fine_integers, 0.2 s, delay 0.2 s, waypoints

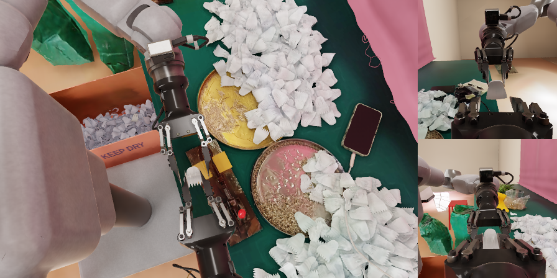R 270 -68 273, 6 96 -26, 100 -7 0, 24. L 271 -64 241, -6 -98 -21, -100 6 0, 52. Camera 268 -161 744, 10 30 -95, 95 -32 0
27010,-6832,27324,-14525,-13580,-11151,2408,27132,-6415,24070,13137,-13991,10615,5231

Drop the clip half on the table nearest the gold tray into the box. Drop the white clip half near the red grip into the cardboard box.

26968,-6823,27315,-14483,-13587,-11137,1687,27026,-6558,24276,13137,-13989,10589,3890
